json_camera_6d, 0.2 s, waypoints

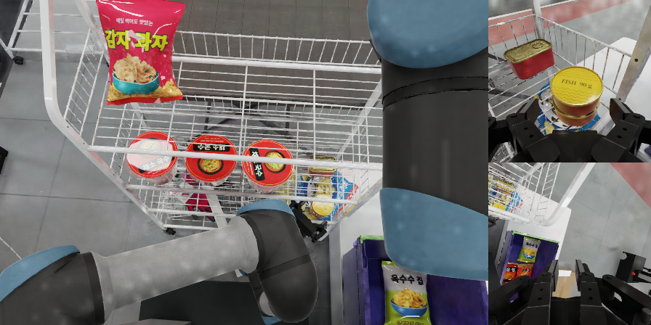R 269 -50 443, 55 15 82, 79 -42 -45, 22. L 239 167 1216, 62 -38 69, 69 67 -26, 85. Camera 756, 0 -36 -93
{"right": {"position": [0.269, -0.050, 0.443], "rotation": [-0.277, -0.894, 0.351, 0.786, -0.422, -0.453], "gripper": 0.022}, "left": {"position": [0.239, 0.167, 1.216], "rotation": [0.361, -0.638, -0.680, 0.694, 0.671, -0.261], "gripper": 0.085}}

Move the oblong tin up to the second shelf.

{"right": {"position": [0.269, -0.050, 0.443], "rotation": [-0.278, -0.894, 0.351, 0.786, -0.422, -0.453], "gripper": 0.022}, "left": {"position": [0.212, 0.130, 1.188], "rotation": [0.314, -0.589, -0.745, 0.662, 0.698, -0.273], "gripper": 0.085}}
